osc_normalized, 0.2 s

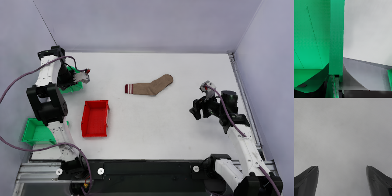R 266 -238 145, 68 49 -54, 56 -83 -4, 63. L 402 435 107, 7 1 -100, -97 -21 -7, 3. Camera -177 12 946, 52 -1 -85, -1 -100 1

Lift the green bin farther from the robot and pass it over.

[0.046, 0.058, 0.025, -0.019, 0.020, 0.094, -0.44, -0.034, -0.143, 0.100, 0.008, -0.024, -0.126, 1.00]
